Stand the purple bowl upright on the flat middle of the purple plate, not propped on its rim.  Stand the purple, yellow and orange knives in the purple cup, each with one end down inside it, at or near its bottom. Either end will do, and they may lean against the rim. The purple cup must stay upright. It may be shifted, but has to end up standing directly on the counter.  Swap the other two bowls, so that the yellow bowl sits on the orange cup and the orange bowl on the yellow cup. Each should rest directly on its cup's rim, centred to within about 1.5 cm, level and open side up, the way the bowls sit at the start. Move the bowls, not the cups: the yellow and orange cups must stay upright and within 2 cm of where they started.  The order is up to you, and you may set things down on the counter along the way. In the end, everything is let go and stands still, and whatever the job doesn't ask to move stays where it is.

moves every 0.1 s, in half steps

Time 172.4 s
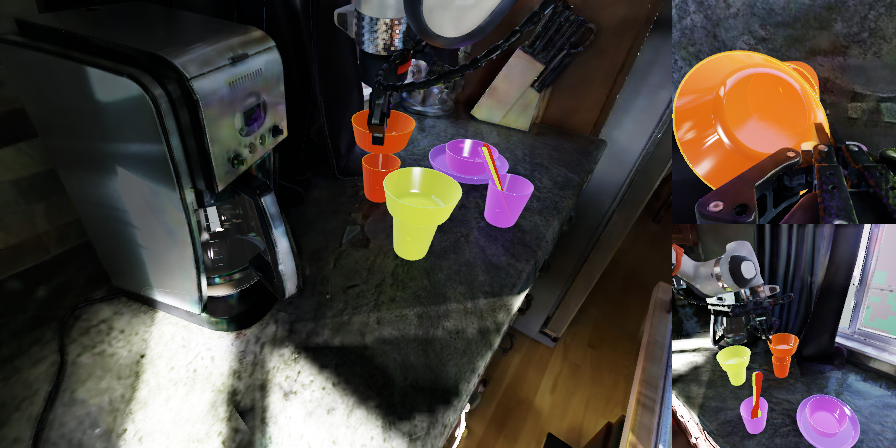C537 R523574400505597525481525405004e619470330

R514486492
R514492492
R514492494
R514492494
R514492494
R514492492
R512492492
R512492494
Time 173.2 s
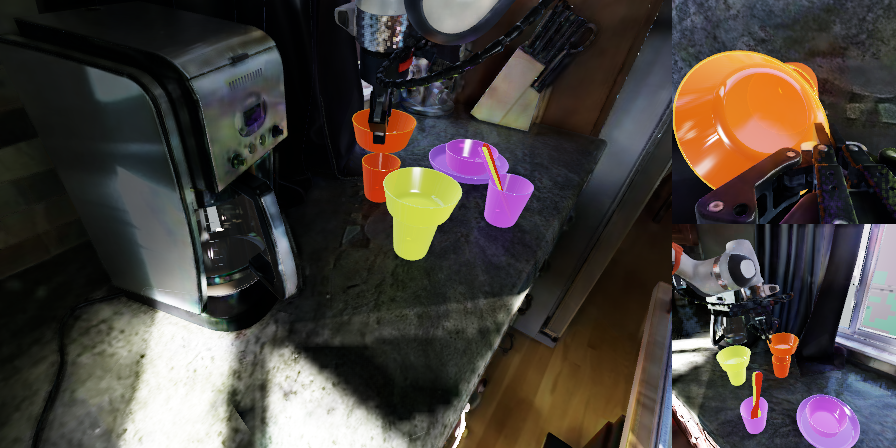C537 R523574400505597524481525405004e619469329

R512492494
R512492494
R512492494
R510492494
R510492494
R510494496
R510496496
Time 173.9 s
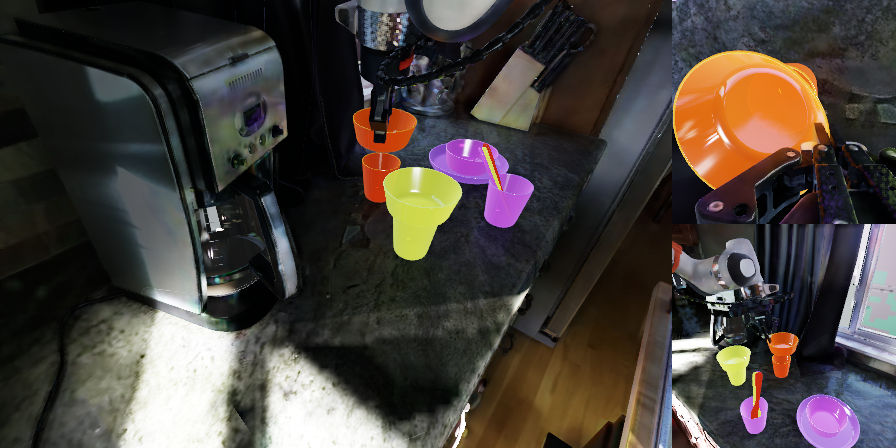C537 R523573400505597524481525405004e619469328

R510496496
R510498496
R508496496
R508498494
R508498494
R508498496
R510498496
R510498496
R508472492
R508446488
R506438460
R503438436
R503452426
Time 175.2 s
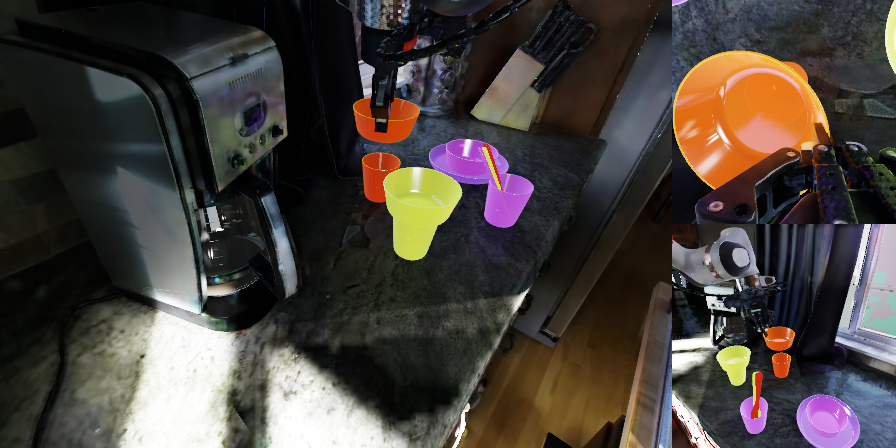C537 R523566395505597523481524405004e621468324

R505470414
R509486408
R509496402
R511500422
R511500420
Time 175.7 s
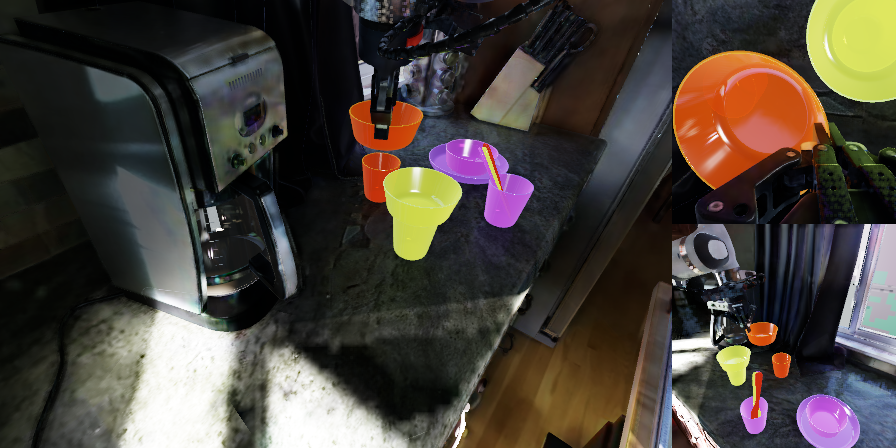C537 R521563379505597523484524404004e623465314

R511500418
R509502408
R509500422
R511500420
R511500418
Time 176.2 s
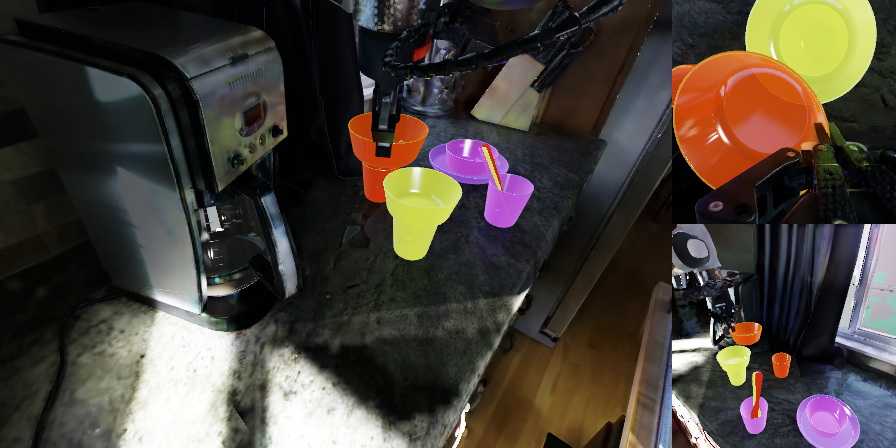C537 R521563364505597523484523404004e626465307

R509500410
R509500426
R509500424
R509500422
R507502412
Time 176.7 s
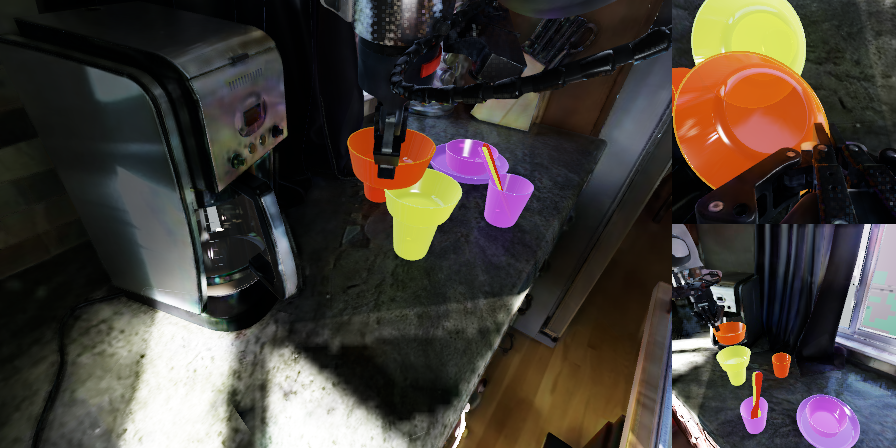C537 R520563348505597523484523404004e628464302

R507502426
R507504424
R507506422
R505508414500506500496
R505506430
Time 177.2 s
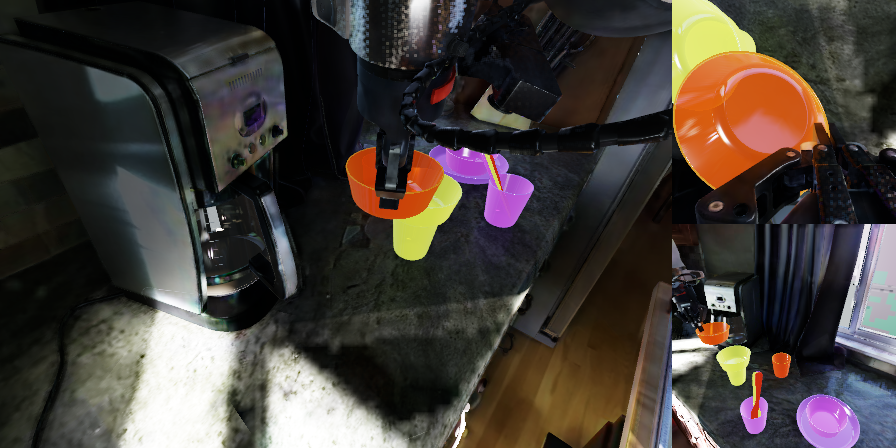C537 R519563332505597523484523404004e630464298

R505522434
R505538436502506500496
R505550434
R501572446
R496588464
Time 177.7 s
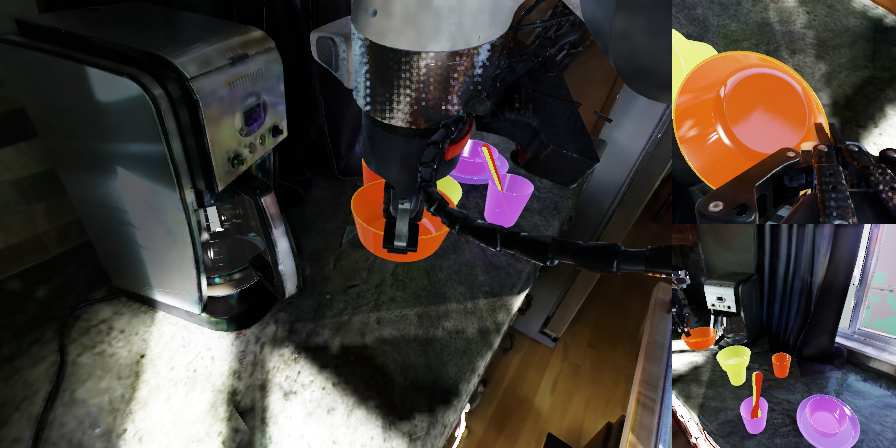C537 R521569320507597523483524404004e629465297

R492604480
R488586492
R486588498
R484588502
R486590504
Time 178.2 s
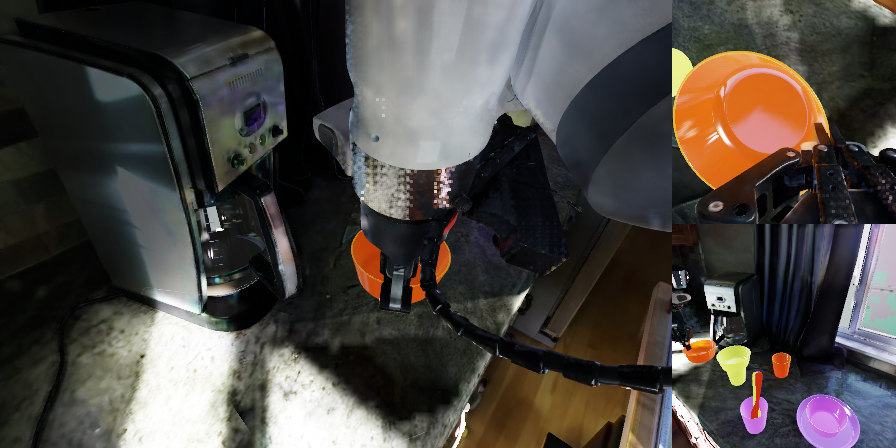C537 R521584318507597524483525405004e623465303

R486578502
R486570498
R486560498
R486552498
R488546498
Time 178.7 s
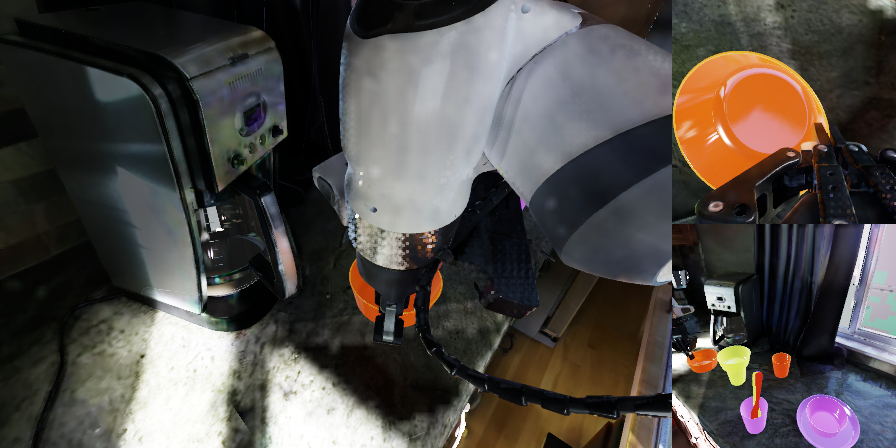C537 R521595318508597524483525405004e617467312

R488538498
R490534500
R490530500
R490530500
R490530500
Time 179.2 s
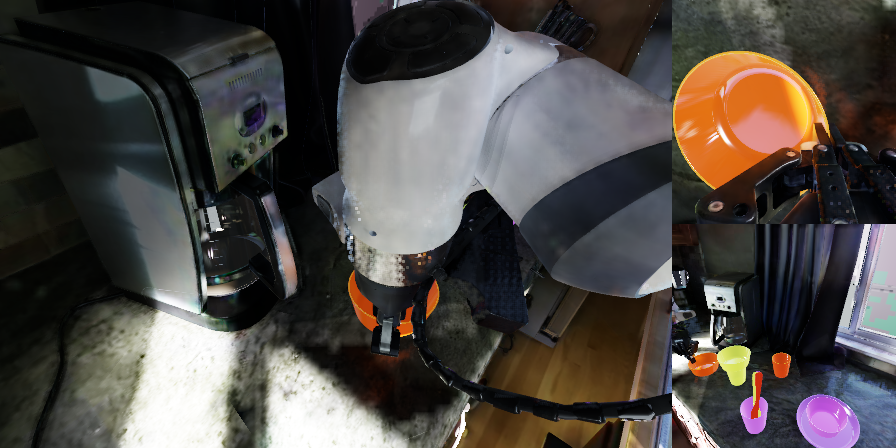C537 R521600319508597523482524405004e614468316

R490528498
R490522496
R490516496
R490512496
R490508496
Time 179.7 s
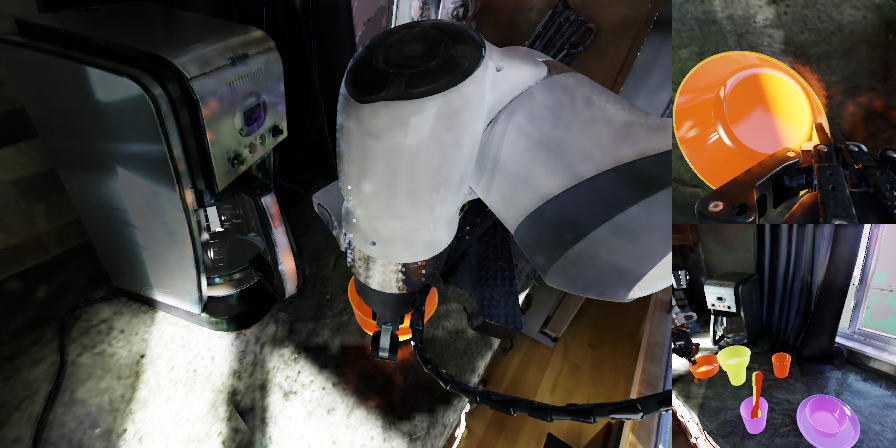C537 R521602319508597523482524405004e612469317

R490508496
R490508496
R490508496
R490508498
R490508498
R492508498
R494506498
R496506498
R496504496
R496504498
R496504498
R496504498
R496504498
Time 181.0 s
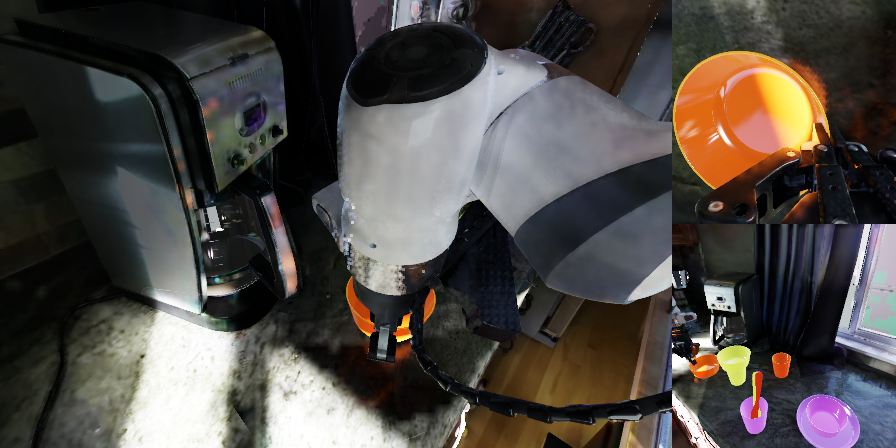C537 R520602318507597523482524405004e612469318

R496504498
R496504498
R498504500
hold
hold
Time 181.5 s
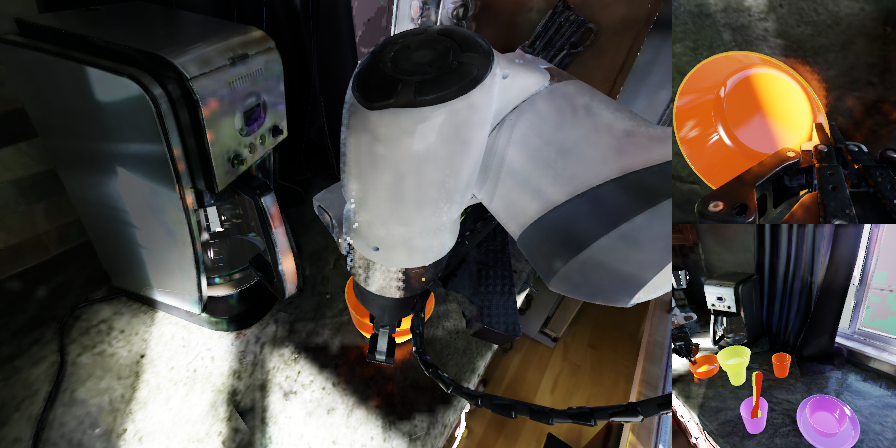C537 R520603318506597523481524405004e612469318

hold
R500504500
R500504500
R500504500500500498528
R500502500500500498528
R500500498500500500526
R500498498500500500517
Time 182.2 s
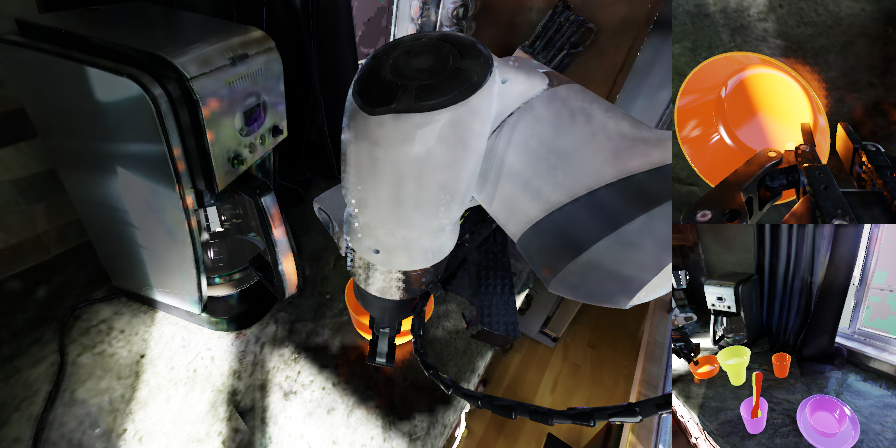C537 R520603318506597523482524405028e612469318

R498474494500500500508
R498450492
R506420512
R518396534
R539384572
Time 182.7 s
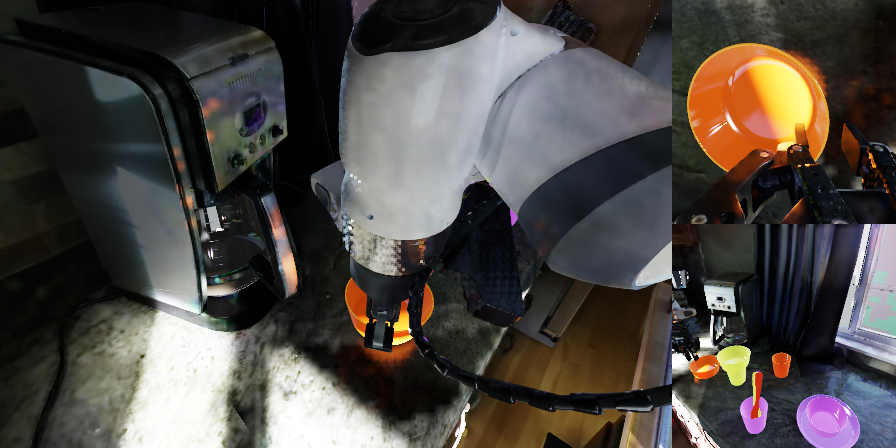C537 R519596319504598521480521404032e616467313

R553384599506498498500
R565392617506498498500
R573400621506498498500
R575410615
R573416607
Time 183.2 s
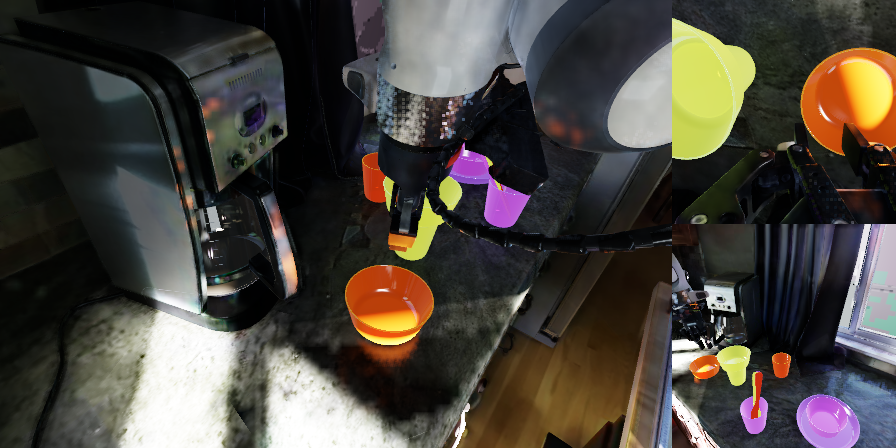C537 R526578341503597524480524405032e629464300

R561438577
R546460548498496496500
R536478522496496494500
R530488512496498494500
R526490510496498494500
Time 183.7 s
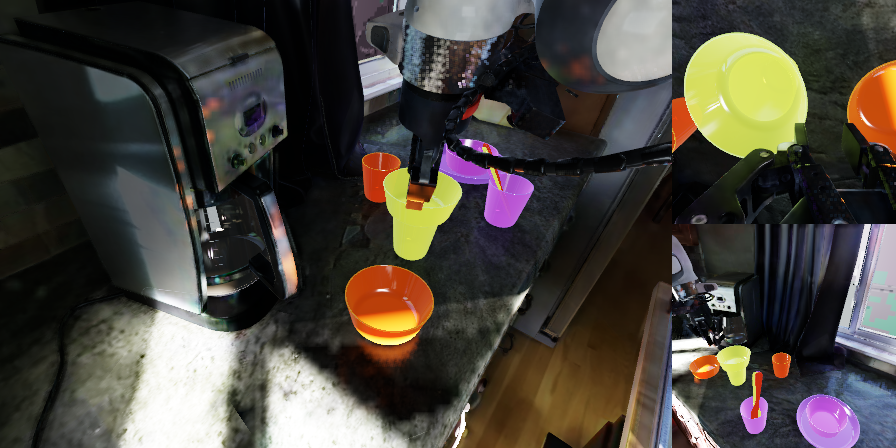C537 R530571350503597526480526405032e634464296

R526490512496498496500
R524488512496498496500
R524490506496498496500
R520492502496498496500
R520494496496498496500
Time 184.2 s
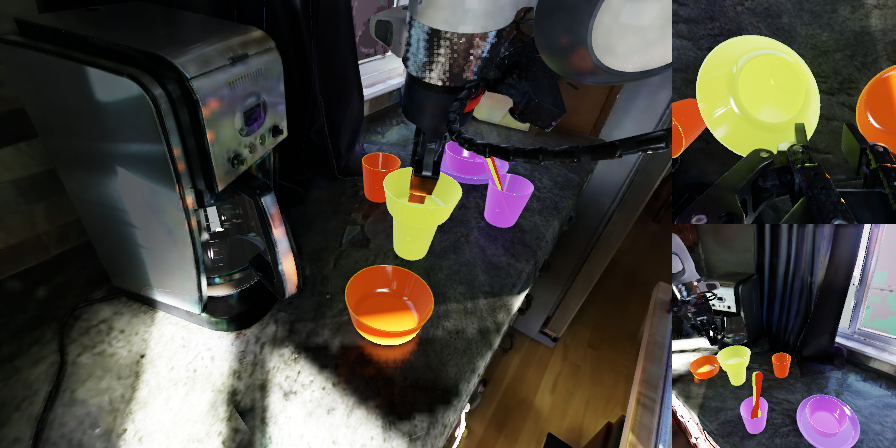C537 R532570353503597526480526405032e635464296

R518494496496498494500
R518496496496498494500
R518496496496498494500
R516496496496498496500
R516494496496498496500
R516494496496498496500
R516494496496498496500
R516496496496498496500
R516496496496498496500
R516496496
R514496496
R514496496
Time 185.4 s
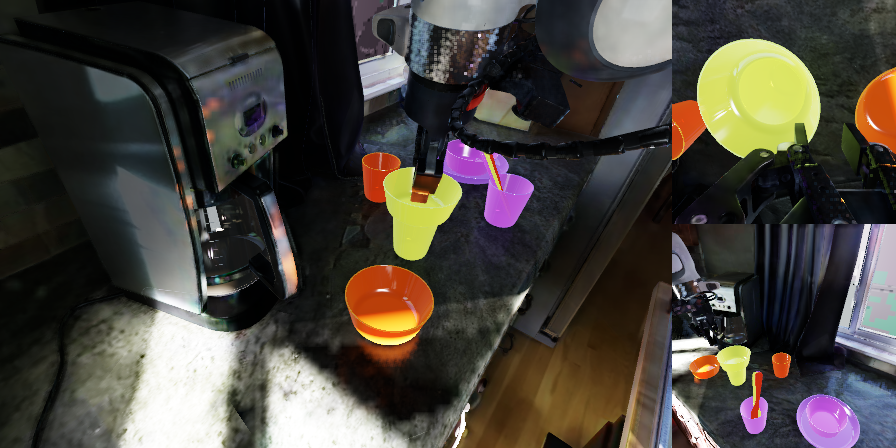C537 R532570353503597525480525405032e635464295

R512498496
R512498496
R512498496
R512498496
R512498496
R510498498
R506498498
hold
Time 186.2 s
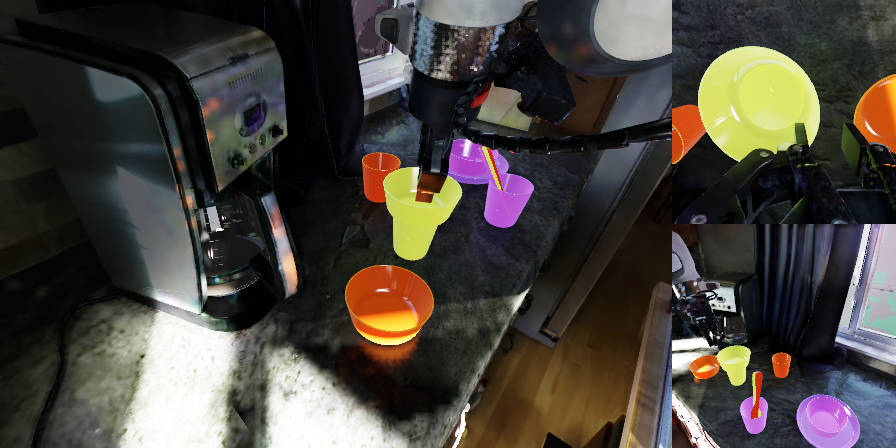C537 R534570352504597524481524405032e635464294

hold
hold
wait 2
R500522504
R502544508
R500556512
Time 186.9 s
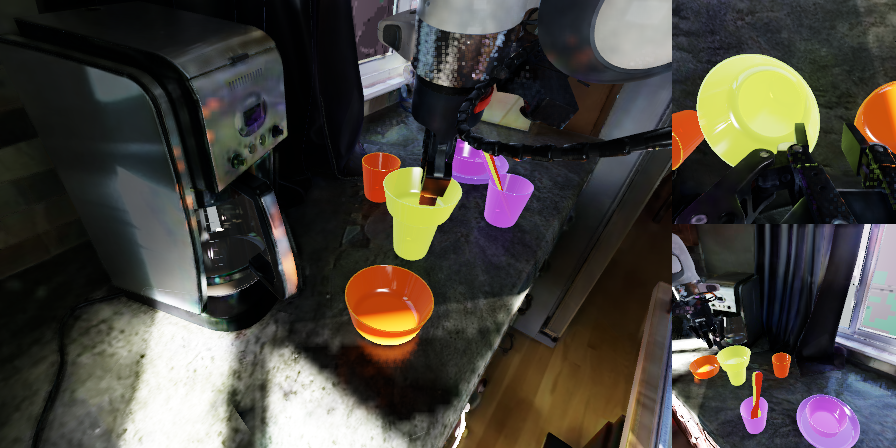C537 R535572352506597524481524405032e635464294

R494560514
R488554516
R484546516
R482536514
R482530512
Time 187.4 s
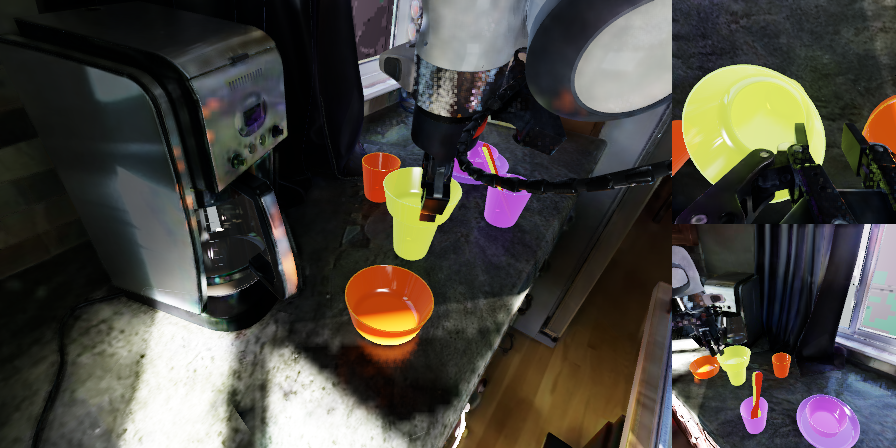C537 R537579354506597522482523404032e633464296

R482526510
R484522508
R484520508
R484518506
R484514506504502504468
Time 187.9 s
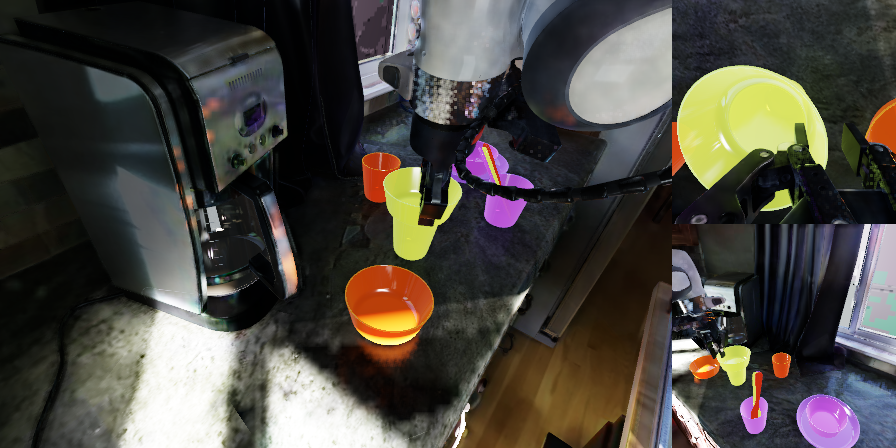C537 R537581354506597522482523404032e632464298

R484512506504502504468
R484510506504500504471
R482510506504500504481
R484494506504500504490
R484480506
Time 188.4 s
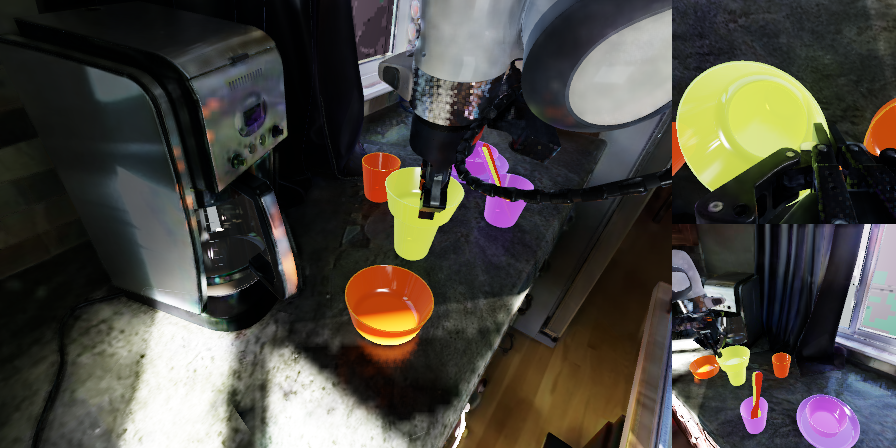C537 R537581354506597522482523404005e632464298

R484456506
R484434506
R488442504
R492458500
R494478498
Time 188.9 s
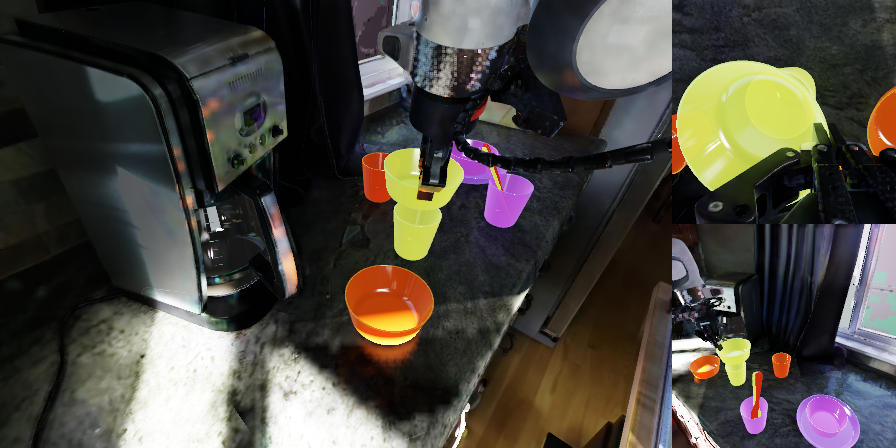C537 R535574355505597525481525405005e634464295

R494490496
R494494496
R494494496
R494494496
R494494496
R492494496
R492496496
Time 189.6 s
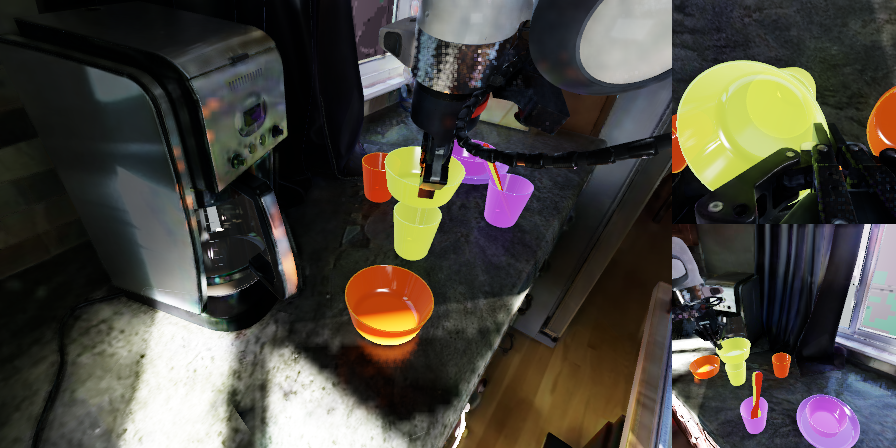C537 R535573355504597525481525405005e634464294

R494496496
R494498498
R494500498
R494500498
R494500498
R494500498
R494500498
R496500498
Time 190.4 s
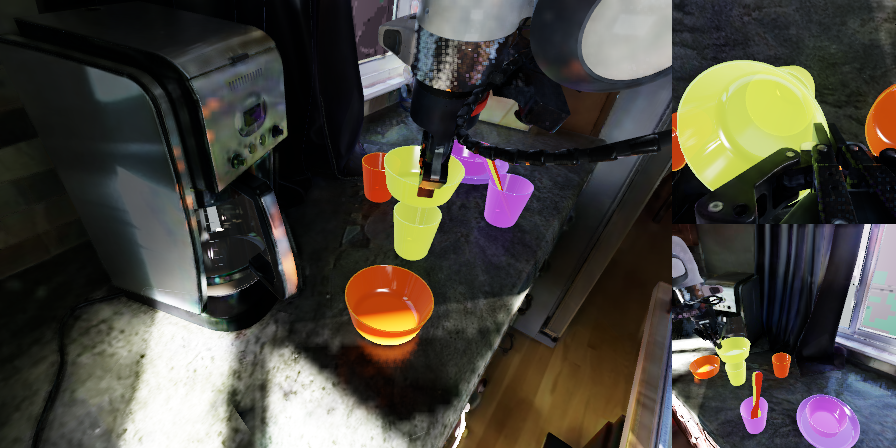C537 R535572355504597525482525405005e634464295

R496502498
R496502500
R496502500
R498502500
R498504500
R498504500
R498504500
R492504528
R485504556
R479504584498500498496
R475506604
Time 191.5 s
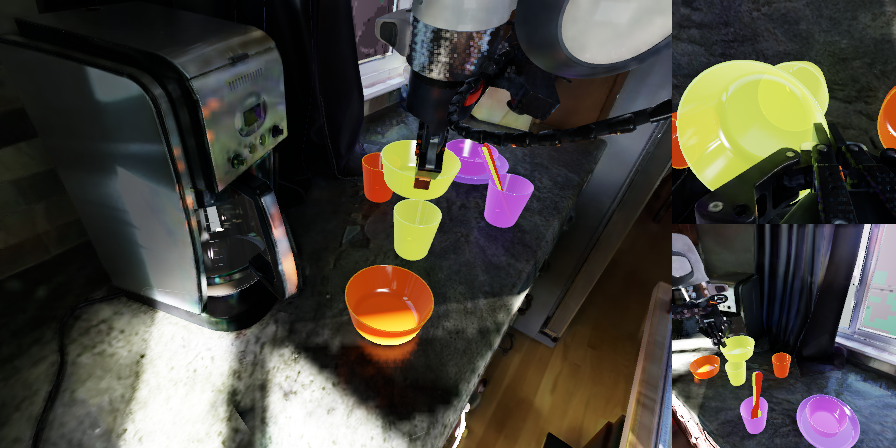C537 R534572361504597524481524405005e633464298

R471510614
R475510586
R473510584498498496496
R473508586
R473506598
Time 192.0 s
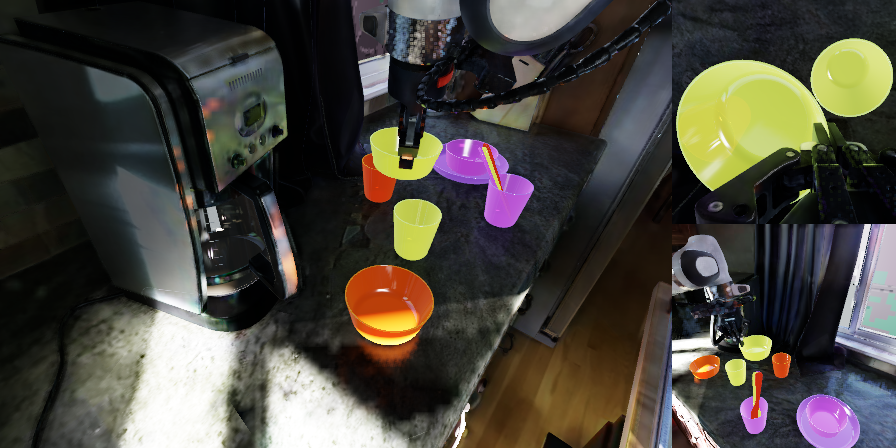C537 R531572375505597522481523404005e627464308

R477506580
R477510582
R477512580
R477512580
R481512568
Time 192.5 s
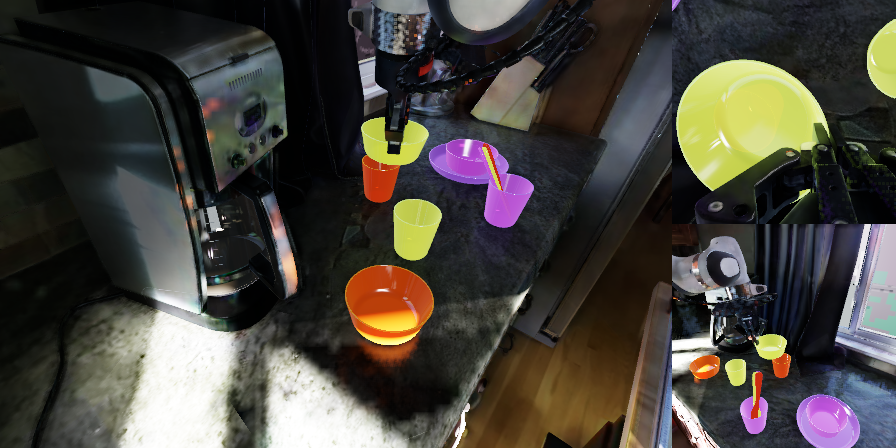C537 R528573390505597522481522404004e622466320

R483518558
R484522548500498496496
R486524542
R488522536
R490518530
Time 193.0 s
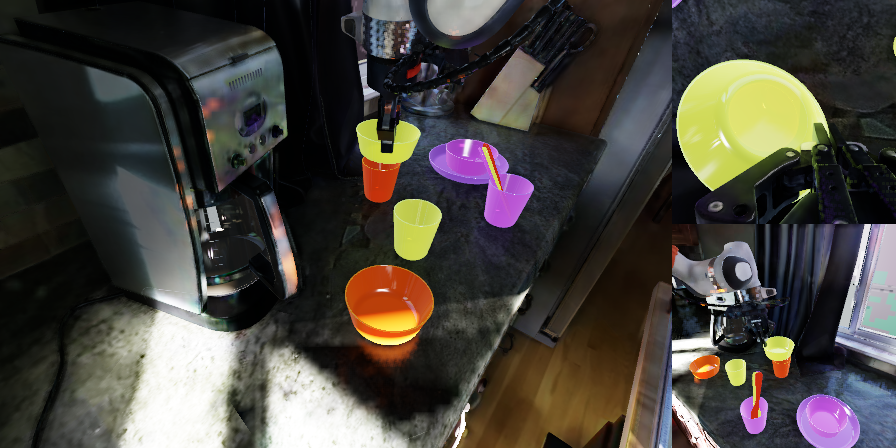C537 R526576396507598520481521404004e619469326

R492518524
R494518518
R494520514
R494522514
R494518514
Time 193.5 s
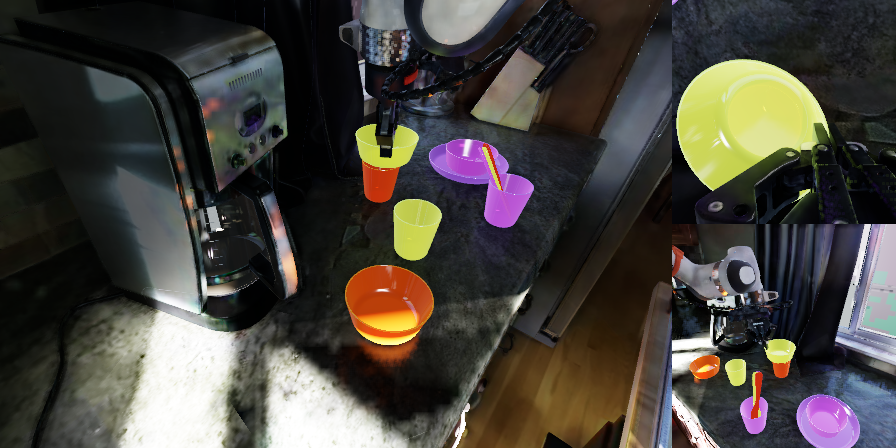C537 R526579397508598520482521404004e618470329

R492514512506500502496
R492510512506500502496
R490506512506500504496
R490506512506500504496
R490506512506500504496
R490506512506500504496
R490506512506500504496
R490506512506500504496
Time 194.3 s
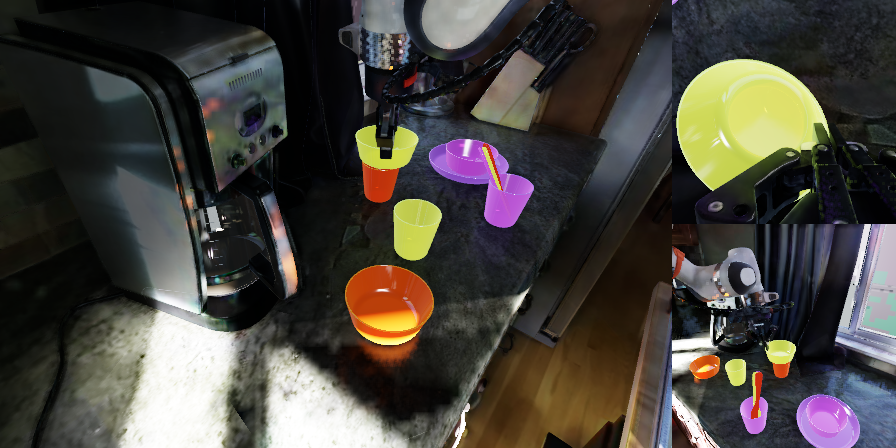C537 R526580398508598520483521404004e618470329

R492506508504502504496
R494506506
R498504502
hold
hold
hold
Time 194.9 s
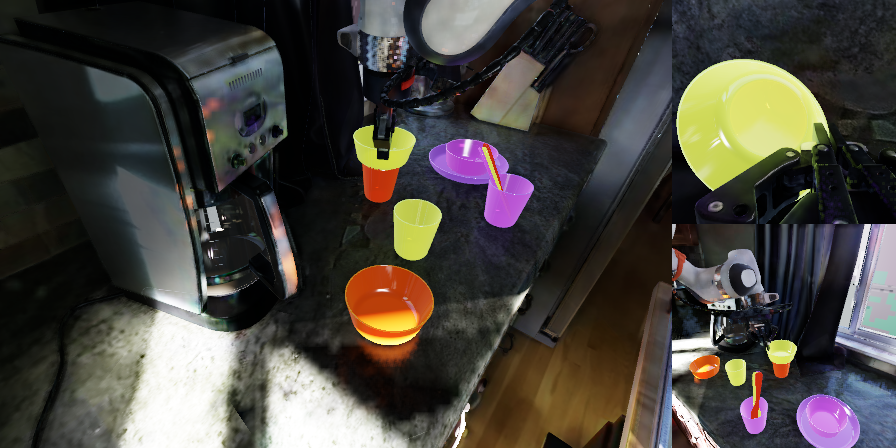C537 R525580398507597521482522404004e617470330

R500500502502500500528
R500500502502500500528
R502500500502500500526
R500498498500500500517
R500478492500500500508
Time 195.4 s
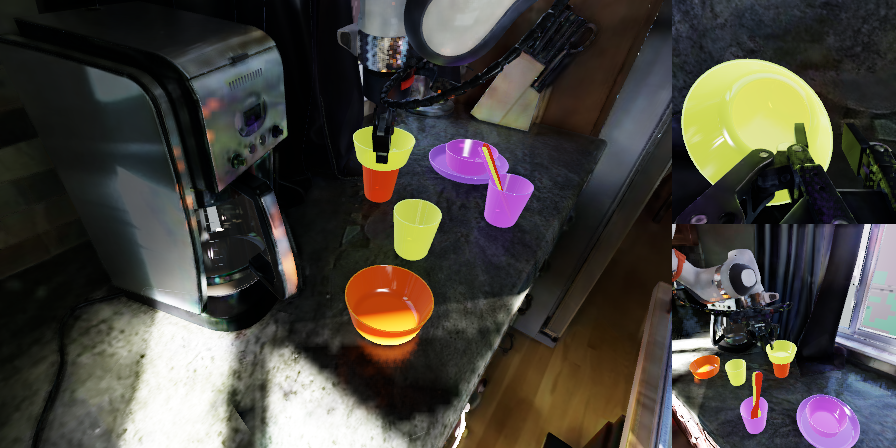C537 R525580399507597522482523404032e617470330

R498458484
R496454458494496500500
R495456428486492500500
R497476400476486498500
R501496388472480498500
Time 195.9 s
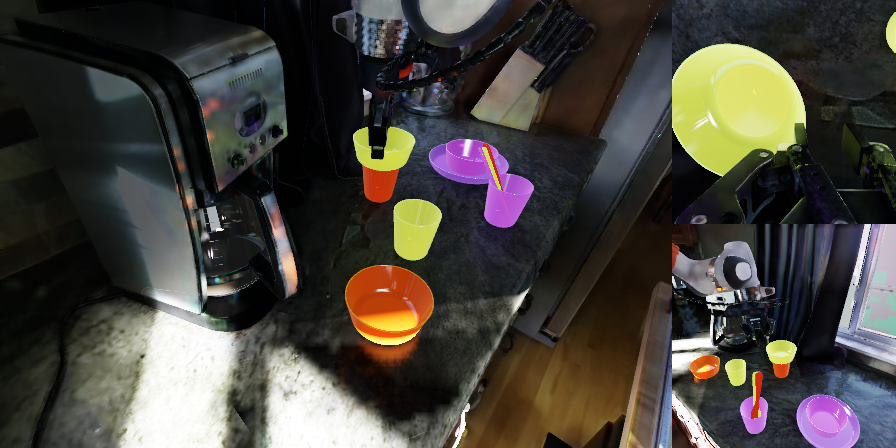C537 R522576392504598518484518403032e618469327

R507508394472480498500
R511520394470478498500
R511526392468476498500
R511524398470478498500
R509524396468476498500
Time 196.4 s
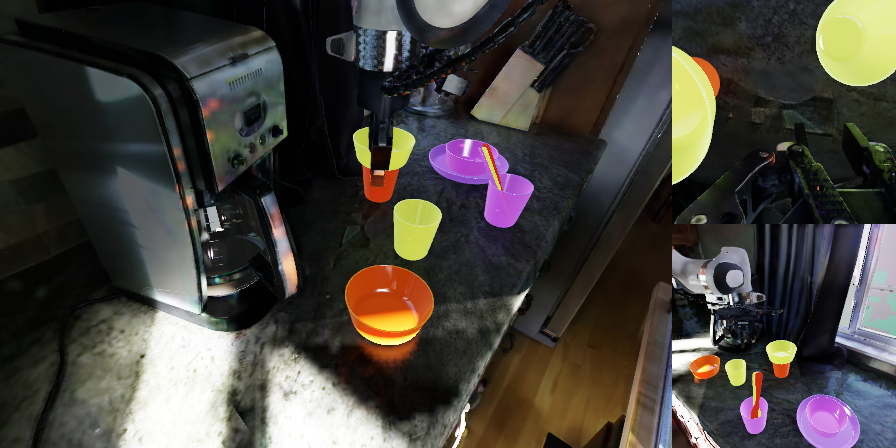C537 R521580377502600503495503400032e618468325

R507524394466476498500
R505522398468476498500
R503524402470478500500
R501524410472480500500
R501522418474482500500
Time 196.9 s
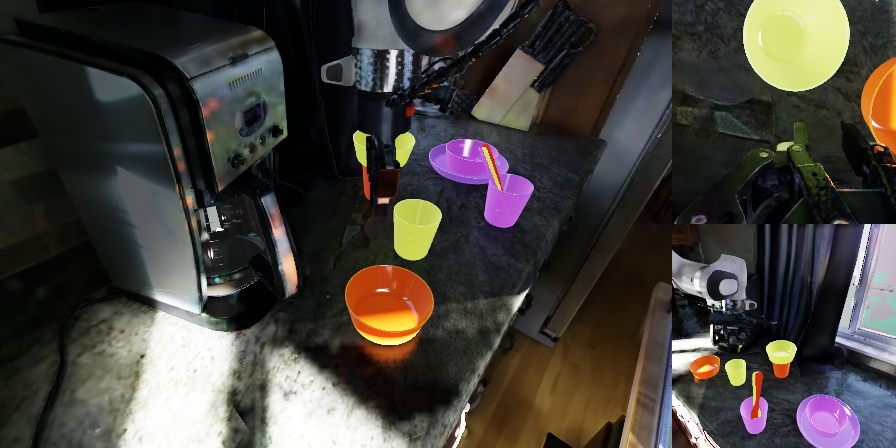C537 R520586361502599486508486401032e617469325

R501520428478484500500
R501512442482488500500
R501510450484490500500
R502508454488492500500
R502506456488494500500
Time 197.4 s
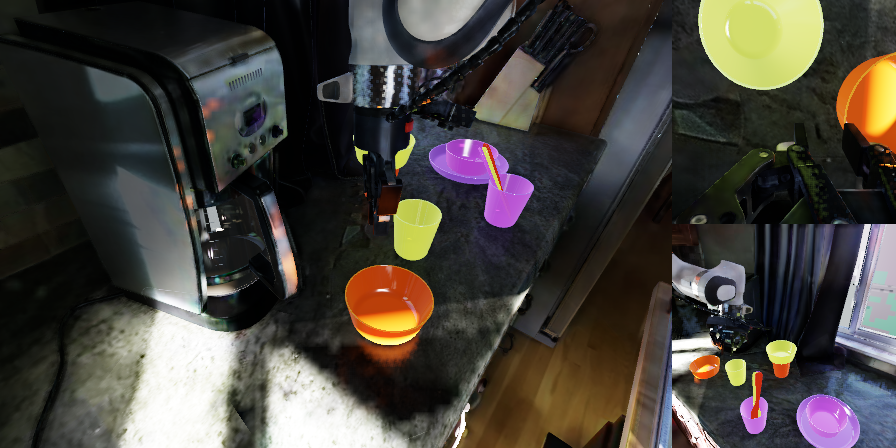C537 R520589355503598480512480403032e616469326

R502506458490494500500
R502506460490494500500
R502508460490494500500
R502508460490496500500
R500504466492496502500
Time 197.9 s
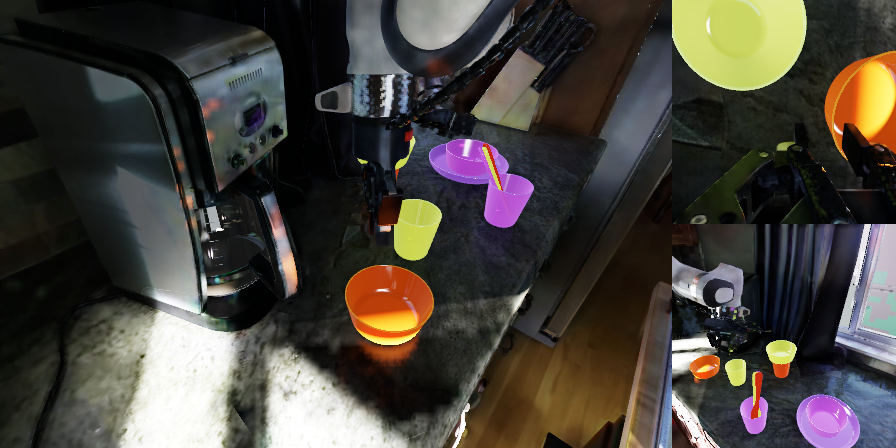C537 R520591351504597478513478403032e616470326

R500502472492496502500
R500498478494496502500
R500498480494496502500
R500498480494496502500
R500498480494496502500
R500498480494498502500
R500498480494498502500
R500498482
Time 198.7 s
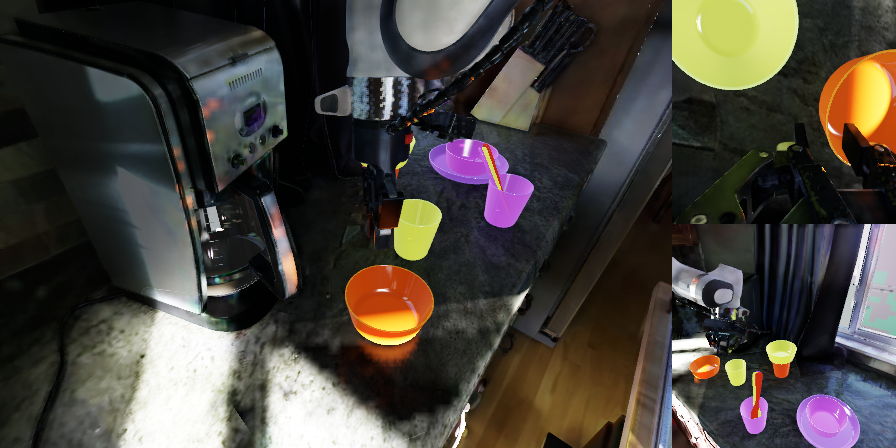C537 R520591350504597477514477404032e615470326

R500498484
R500498486
R500498486
R500498486
R502498490
R502498494
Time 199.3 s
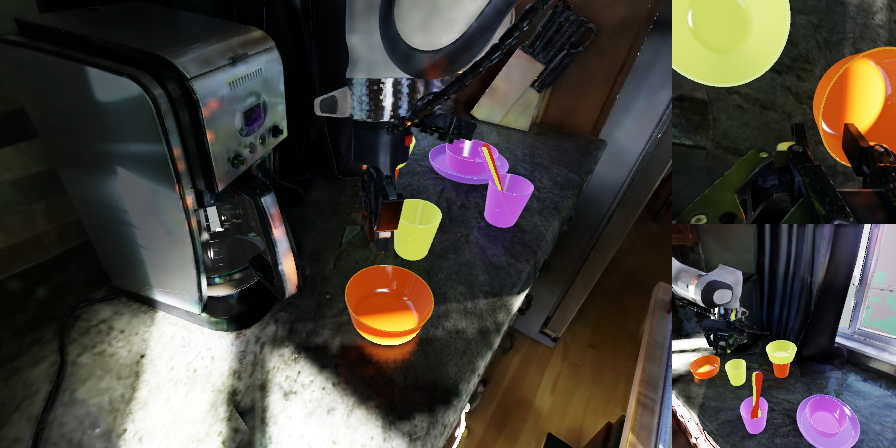C537 R520591348504597476514475404032e615470326

R504498498
R504496498
R504496498
R504496500
R504496500
R504496500
R504496500
R504496500
R504496500
R504496500
R504518494
R504540490
R504552486
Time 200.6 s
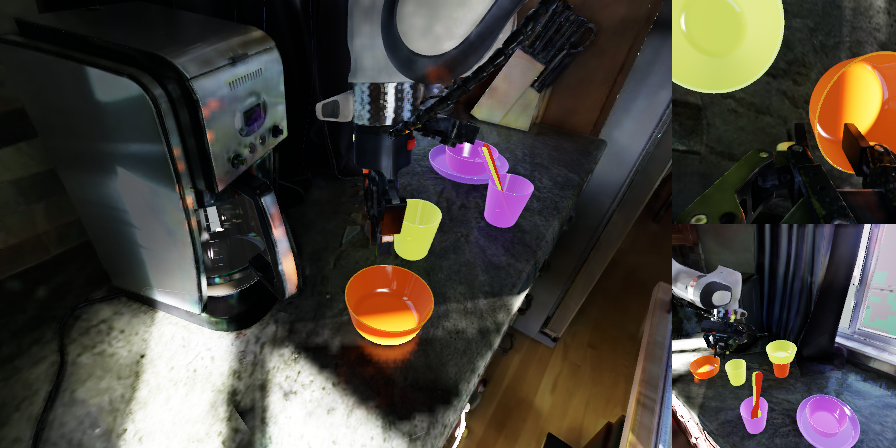C537 R521593347504597475515475404032e615470326

R498560488
R494556492
R490550498
R488542502
R488536504
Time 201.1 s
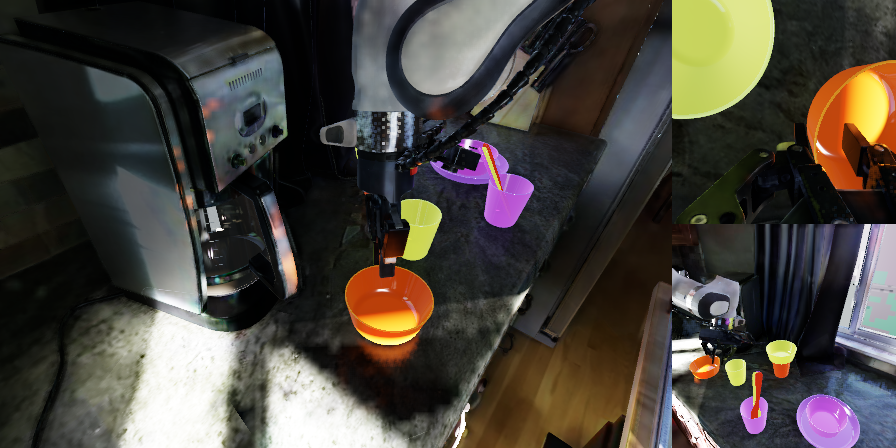C537 R522600344504596474515474405032e614470327

R488530506
R488526506
R488524508
R490522508
R490520508504500500468
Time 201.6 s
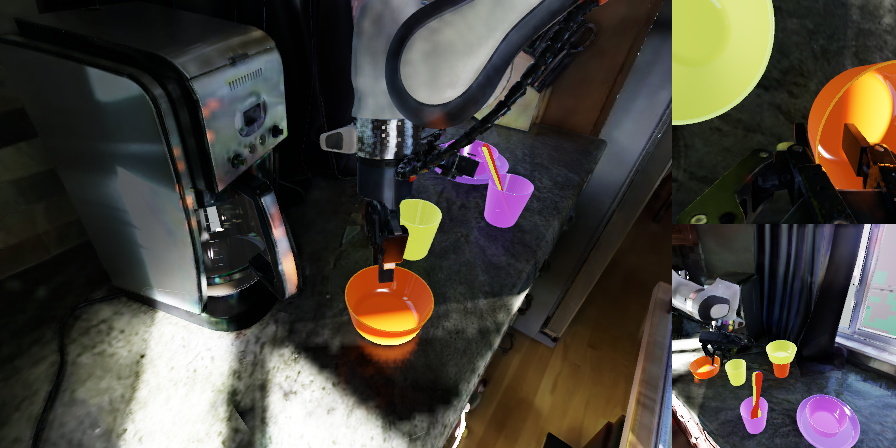C537 R522601344504596474515473405031e613471328

R490518508504500500468
R490516510504500500471
R490516510504500500480
R490500510504500500490
R490486510
